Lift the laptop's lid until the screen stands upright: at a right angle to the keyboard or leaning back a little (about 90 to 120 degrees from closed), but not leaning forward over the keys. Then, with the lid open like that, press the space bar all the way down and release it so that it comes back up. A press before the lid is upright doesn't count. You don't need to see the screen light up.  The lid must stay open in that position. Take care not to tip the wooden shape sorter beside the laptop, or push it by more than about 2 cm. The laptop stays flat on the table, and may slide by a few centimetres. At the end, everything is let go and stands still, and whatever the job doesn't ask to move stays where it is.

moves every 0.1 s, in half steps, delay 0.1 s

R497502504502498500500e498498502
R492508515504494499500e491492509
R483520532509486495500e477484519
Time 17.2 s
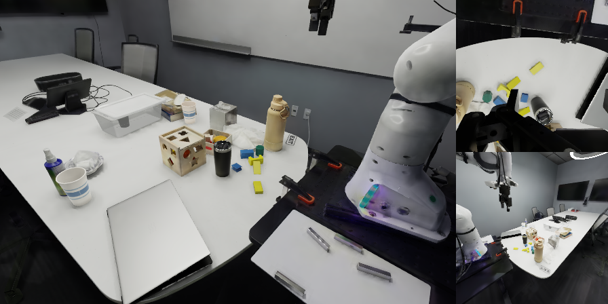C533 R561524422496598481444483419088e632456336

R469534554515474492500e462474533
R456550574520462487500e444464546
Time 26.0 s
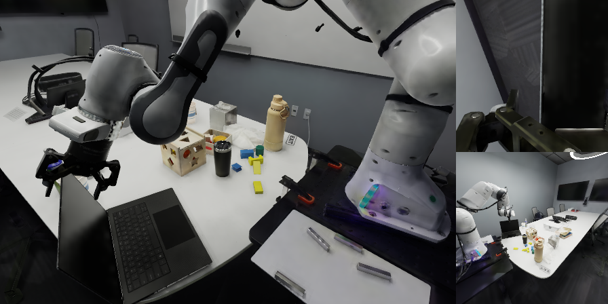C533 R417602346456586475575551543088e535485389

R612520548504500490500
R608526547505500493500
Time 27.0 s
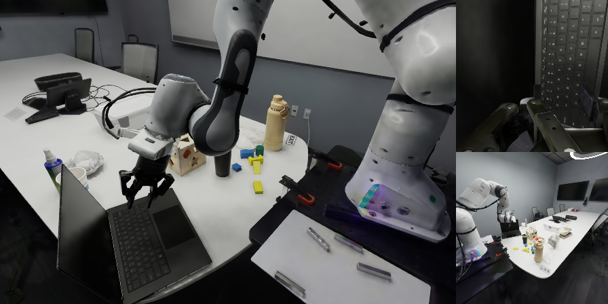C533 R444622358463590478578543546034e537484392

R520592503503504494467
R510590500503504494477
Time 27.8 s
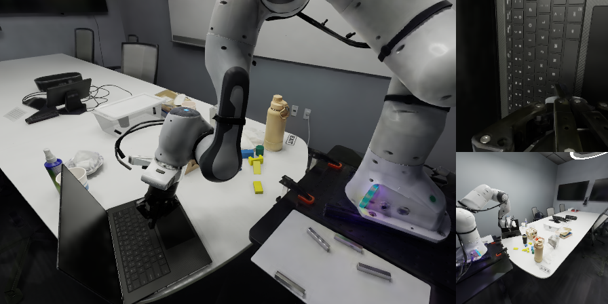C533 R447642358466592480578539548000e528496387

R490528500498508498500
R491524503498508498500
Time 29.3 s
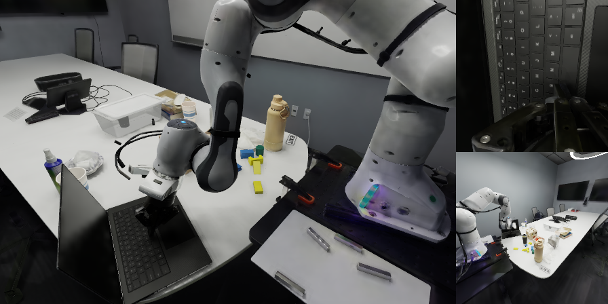C533 R445648359467592481581538545000e525502386

hold
hold
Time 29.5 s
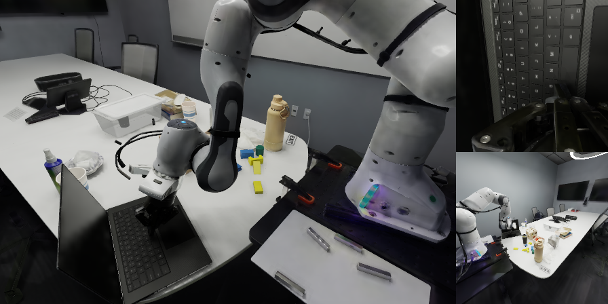C533 R445649358467592481581538545000e525502386

hold
R500506498
R500512500
R500514500
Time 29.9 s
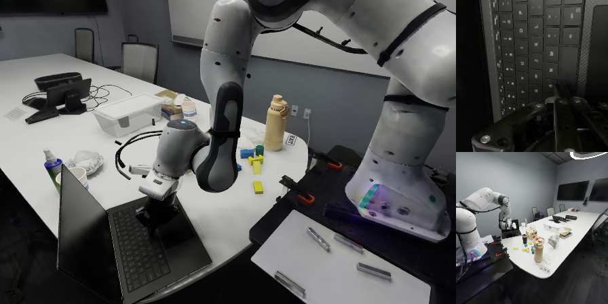C533 R445649358467593481581538545000e525502386

R498518500
R496518499
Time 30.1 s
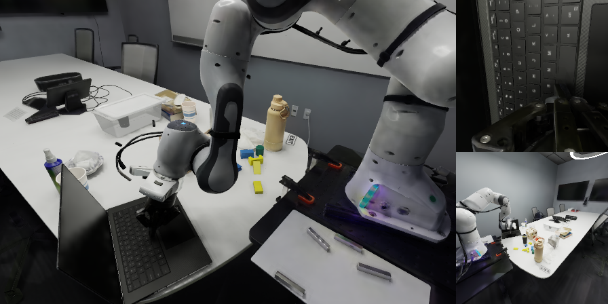C533 R446650358468593481581537545000e525503386

R496518499
R494518499
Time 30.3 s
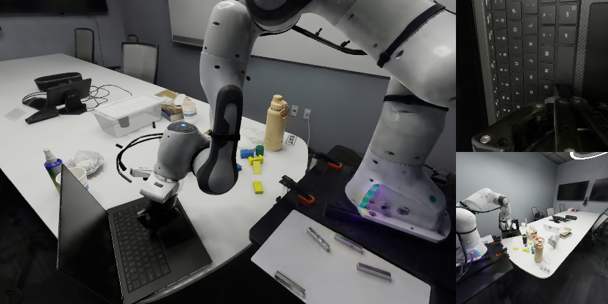C533 R446651358468593481581537545000e525503386

R500500500500500500500
R500500500
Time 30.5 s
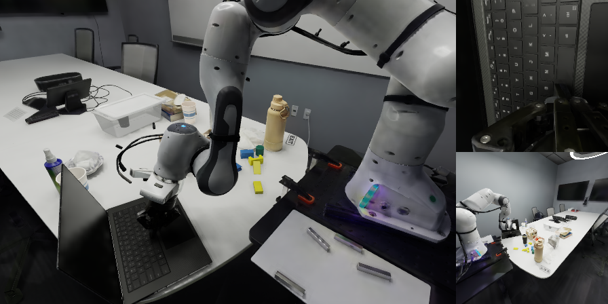C533 R446651358468593481581537545000e524504385

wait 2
R500480500
R500460500
R506420503
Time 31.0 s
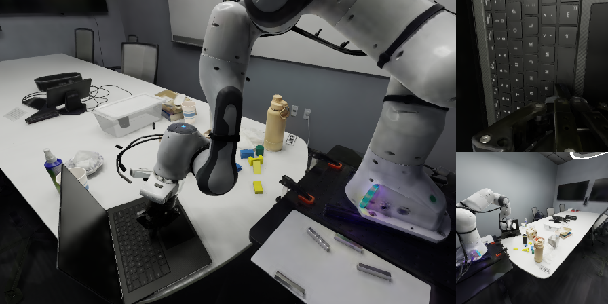C533 R445651359467593482581537545000e525503385

R514384504
R529356509500500498540
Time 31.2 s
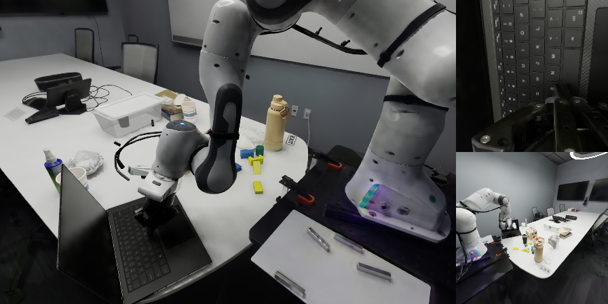C533 R443646358466592482581539545000e526500386

R546342515501498496540
R556356519501498494540
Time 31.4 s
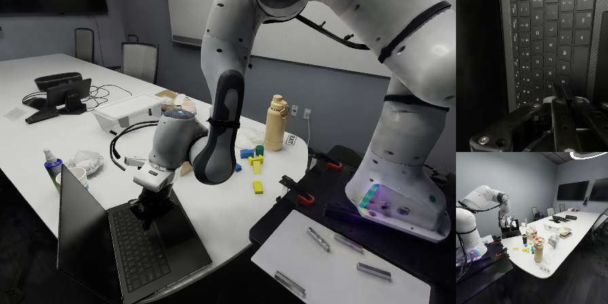C533 R443636359465592481581540544014e530492387

R560372520501498494540
R552414514503496494540
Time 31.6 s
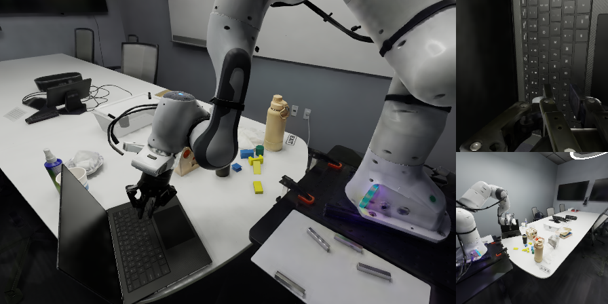C533 R445626360466592481581539543033e535485389

R543450509503494496540
R534474501503494496540
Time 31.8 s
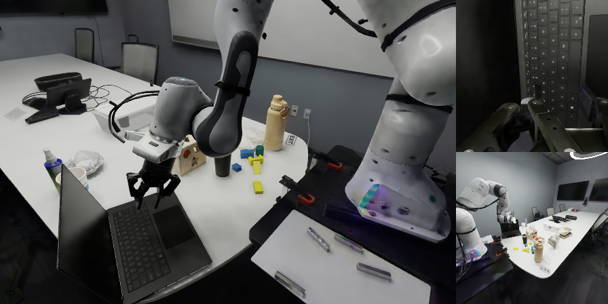C533 R447622361466592482582538543052e538481390

R527486498500494498536
R520488499500494498527
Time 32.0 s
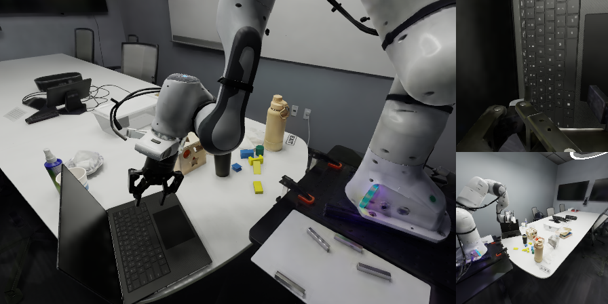C533 R448622361467592482582538543071e539480390

R516486502502494498517
R514486504502494498508
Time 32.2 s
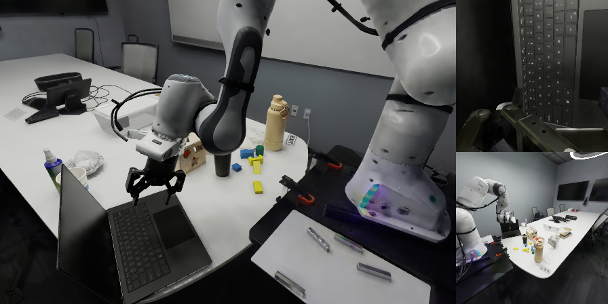C533 R449621360467593481582538543088e540480391

R509488506502494500500
R506492503
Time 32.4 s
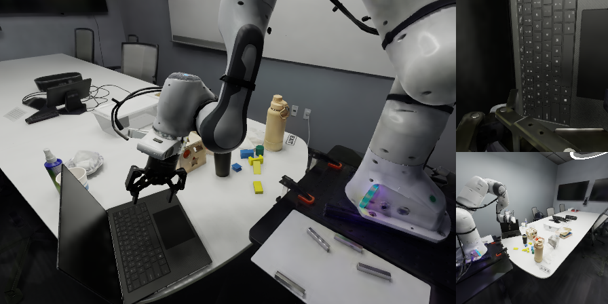C533 R450621361468593481581537544088e540479391

R504496503
hold
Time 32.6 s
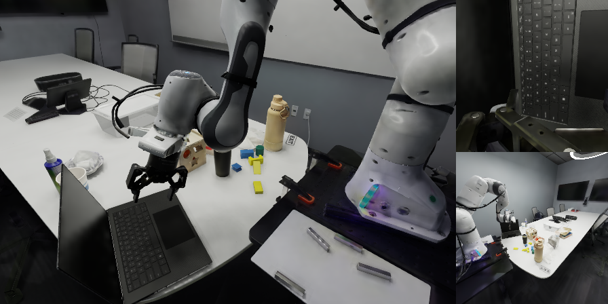C533 R450620361468593481581537545088e541478392

hold
R496502497
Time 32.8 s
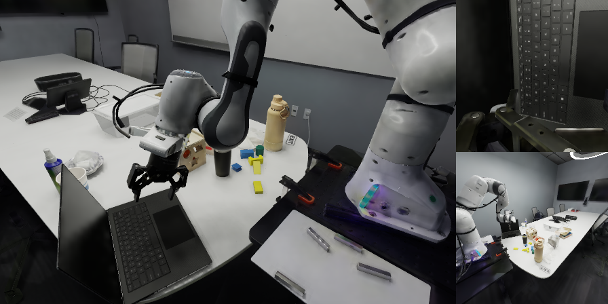C533 R450620361468593481581538546088e541478392

R496502497
hold
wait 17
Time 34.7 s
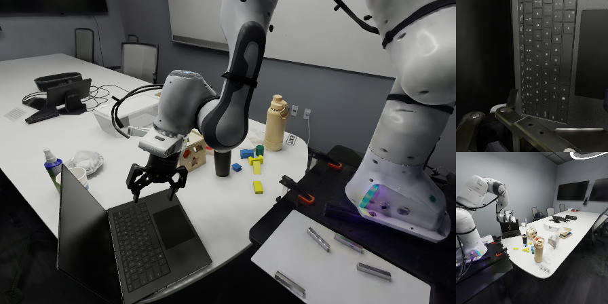C533 R450620361468593481581538546088e541479392

hold
hold
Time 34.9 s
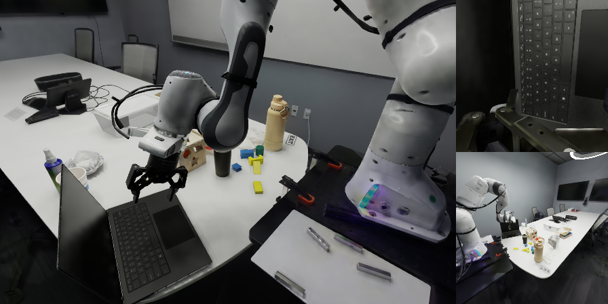C533 R450620361468593481581538546088e541479392

hold
